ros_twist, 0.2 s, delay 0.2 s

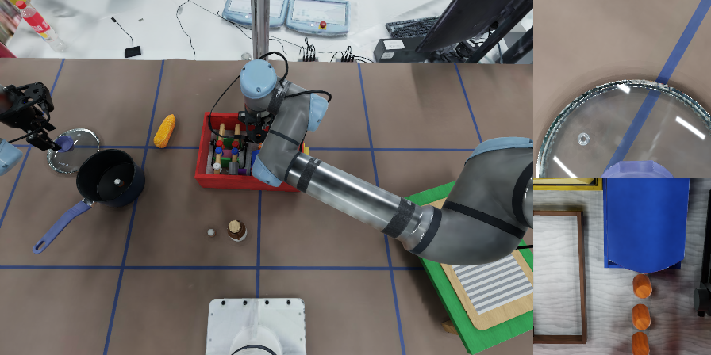R 644 -12 82, 26 -1 -97, 4 100 0, 20. L 585 633 92, 0 0 -100, -87 -49 0, 76. Camera 188 -20 788, 36 -1 -93, 0 -100 1

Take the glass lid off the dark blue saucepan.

right_twist: {linear: {x: 0.000, y: 0.000, z: -0.023}, angular: {x: 0.00, y: 0.00, z: 0.00}}
right_gripper: {position: 0.000}
left_twist: {linear: {x: 0.000, y: 0.000, z: 0.000}, angular: {x: 0.00, y: 0.00, z: 0.00}}
left_gripper: {position: 0.076}
